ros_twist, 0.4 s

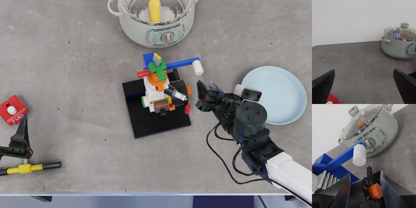R 367 -127 170, 88 40 -27, 15 -76 -63, 39. L 256 317 263, 97 -17 -18, -17 -99 1, 80. Camera 2 6 878, 41 -1 -91, -2 -100 0

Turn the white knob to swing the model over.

right_twist: {linear: {x: 0.002, y: 0.003, z: -0.003}, angular: {x: 0.00, y: 0.00, z: -0.01}}
right_gripper: {position: 0.040}
left_twist: {linear: {x: 0.000, y: 0.000, z: 0.000}, angular: {x: 0.00, y: 0.00, z: 0.00}}
left_gripper: {position: 0.080}
